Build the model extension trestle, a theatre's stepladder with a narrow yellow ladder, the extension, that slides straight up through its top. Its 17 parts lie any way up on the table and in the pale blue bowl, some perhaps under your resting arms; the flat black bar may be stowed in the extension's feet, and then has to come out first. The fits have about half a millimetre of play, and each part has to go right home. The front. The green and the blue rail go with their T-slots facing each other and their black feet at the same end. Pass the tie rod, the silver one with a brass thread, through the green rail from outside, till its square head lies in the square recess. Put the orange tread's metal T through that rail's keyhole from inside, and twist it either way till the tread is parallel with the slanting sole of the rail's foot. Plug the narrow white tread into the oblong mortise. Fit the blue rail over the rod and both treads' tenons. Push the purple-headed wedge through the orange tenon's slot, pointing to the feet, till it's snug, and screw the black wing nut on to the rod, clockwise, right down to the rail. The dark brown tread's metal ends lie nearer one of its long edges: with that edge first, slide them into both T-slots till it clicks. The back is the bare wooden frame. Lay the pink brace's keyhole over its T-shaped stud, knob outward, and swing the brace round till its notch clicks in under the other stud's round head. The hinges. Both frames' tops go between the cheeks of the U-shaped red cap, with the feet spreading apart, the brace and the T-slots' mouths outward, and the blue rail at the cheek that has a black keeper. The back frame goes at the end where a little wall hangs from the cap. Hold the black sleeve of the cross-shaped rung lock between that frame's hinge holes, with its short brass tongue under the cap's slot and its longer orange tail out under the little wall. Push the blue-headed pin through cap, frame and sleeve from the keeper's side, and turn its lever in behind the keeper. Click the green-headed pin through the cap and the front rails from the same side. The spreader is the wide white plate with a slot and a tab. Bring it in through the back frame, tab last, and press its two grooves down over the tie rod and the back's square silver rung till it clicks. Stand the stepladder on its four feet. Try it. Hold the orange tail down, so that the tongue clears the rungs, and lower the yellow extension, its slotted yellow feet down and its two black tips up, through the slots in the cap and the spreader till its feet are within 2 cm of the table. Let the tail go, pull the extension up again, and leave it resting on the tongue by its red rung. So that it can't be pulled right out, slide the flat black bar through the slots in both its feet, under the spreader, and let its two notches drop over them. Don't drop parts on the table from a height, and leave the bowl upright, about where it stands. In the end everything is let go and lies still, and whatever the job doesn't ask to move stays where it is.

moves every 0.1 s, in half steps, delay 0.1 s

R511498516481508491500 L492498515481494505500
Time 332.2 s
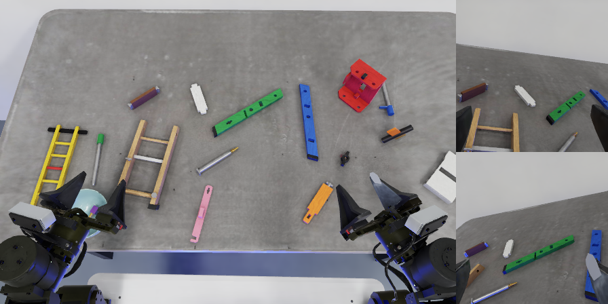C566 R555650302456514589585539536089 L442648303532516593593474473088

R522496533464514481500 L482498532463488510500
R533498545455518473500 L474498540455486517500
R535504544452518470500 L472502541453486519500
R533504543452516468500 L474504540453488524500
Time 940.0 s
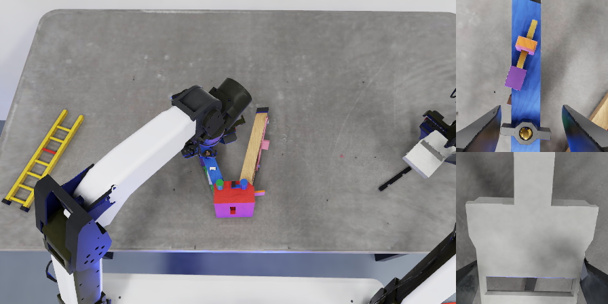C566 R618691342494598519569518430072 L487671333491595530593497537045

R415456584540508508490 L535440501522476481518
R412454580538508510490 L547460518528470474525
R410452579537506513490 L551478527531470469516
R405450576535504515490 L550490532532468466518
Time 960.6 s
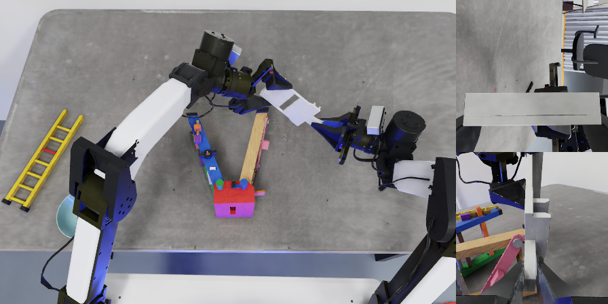C566 R546675347408509538539520590008 L529663358588546508546411498072

R500498500500500500494 L505474505507502494490
L505476503507502494490
L505476503507502494490
L505476505507502494490
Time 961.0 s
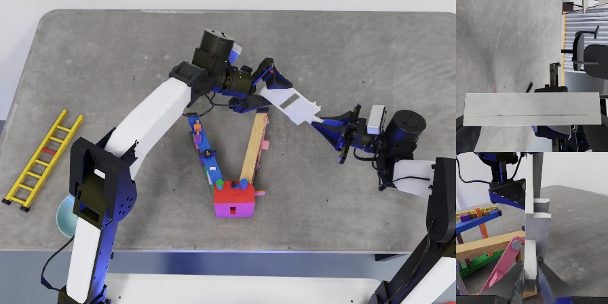C566 R546674347408509538539520590008 L529662358588546508547412498072

L505476505507502494490
L505476505507502494490
L505478505509502493490
L505478503509502493490
L505478505509502493490
L505476505509502493490
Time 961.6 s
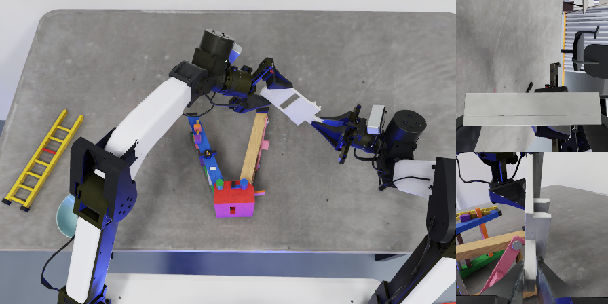C566 R546674347408509538539520590008 L529662358588546508547412498072

L505476505509502493490
L505476505509502493490
L505476505509502493490
L505476505509502493490
L505478505509502493490
L505480503507502494490
L503480503505502495490
L503480503505502495490
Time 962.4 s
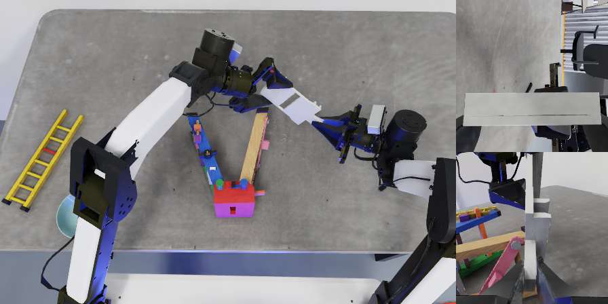C566 R546674347408509539540519590008 L529662358588546508546411498072

L503482503505500495490
L503482503505500495490
L503482503505502495490
L503482503505502495490
L503482503505502495490
L503482503505502495490
L503482503505502495490
L502482501505502495490
L499490502505502495490
L495498504505502495490
L497498503505500495517
L497492503505500496517
L499492504504500499514
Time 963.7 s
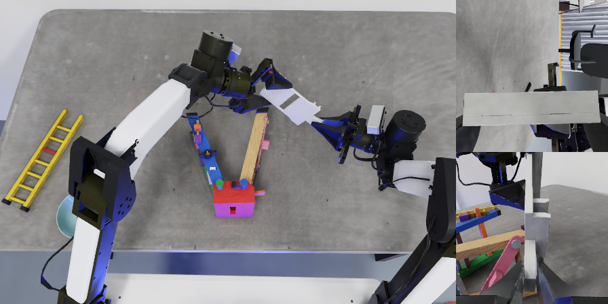C566 R546675347408509538539523589008 L529661358590543508543410495086

R501496502506500498494 L497502503
R501496502508500498494 L495504504
L495506504
L497506503
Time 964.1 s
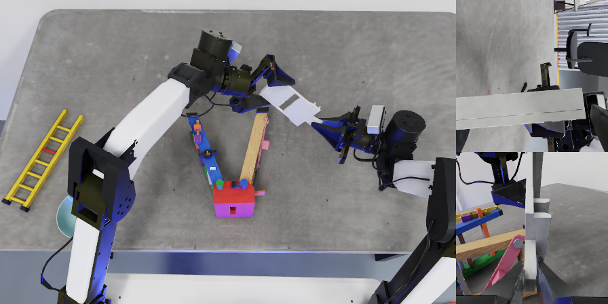C566 R545675346408509537538522590008 L528660358590543508543410494087

L471492500
L444478499
R501498504 L426470496
R504500507 L423472492
R505500509 L427468475495500505500
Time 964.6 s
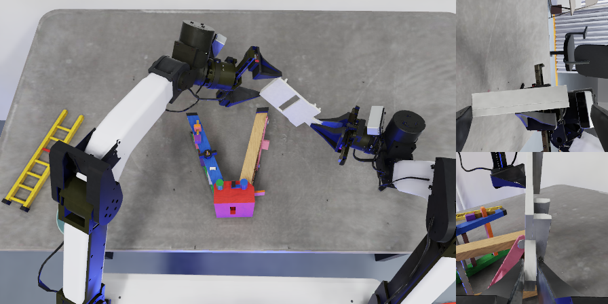C566 R545675346407509537538521590008 L516651359591541511541409491087

R504498507 L423462461494500508500
R511464489504504478494 L439452436495502512500
R521430471507506459494 L458448414496504514500
R536456449508496446494 L487460392493504521482
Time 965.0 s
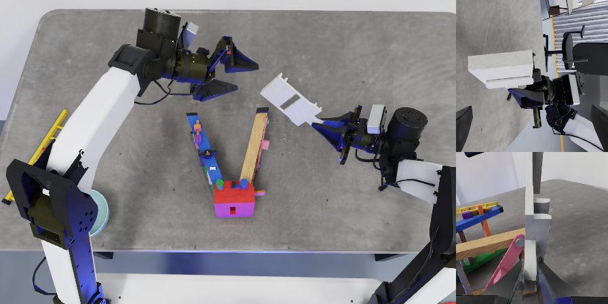C566 R548665344411521540542511590008 L507636347590543510544411487084

R546514433501488444494 L503476383493502527482
R550566426492474448494 L514508378492496538477
R549572430495462454494 L516528377489494542486
R540582435500450469494 L511558383489486551479
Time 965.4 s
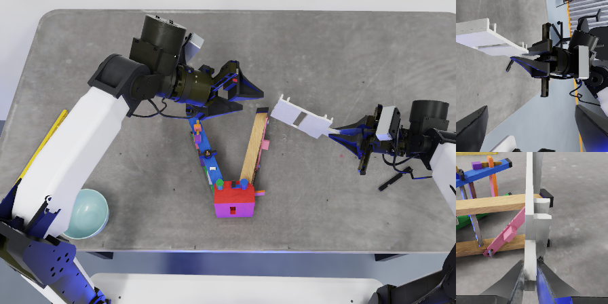C566 R557676333417550524530503595008 L512632324581558509558420485055

R531586440499442482494 L504578389488482555485
R496586455500446494494 L494600404494476560487
R468580465502452499494 L485614415499472563494
R447548481505470503494 L472622431507468564500
